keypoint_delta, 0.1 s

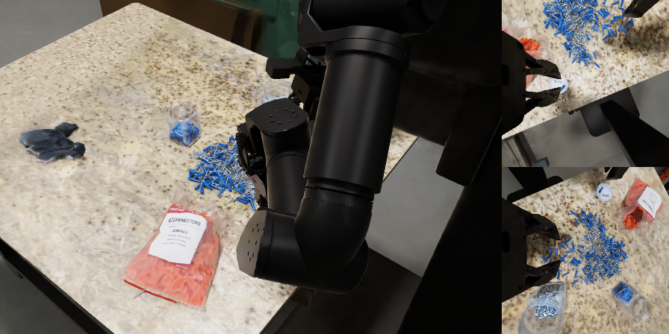R 105 817 928, -25 96 -12, -35 3 94, 56. L 44 811 652, 9 100 2, 49 -3 -87, 23. Camera 898, 0 71 71, 100 0 0

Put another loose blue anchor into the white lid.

R500499530504503504502500513 L511507526495500499510500496
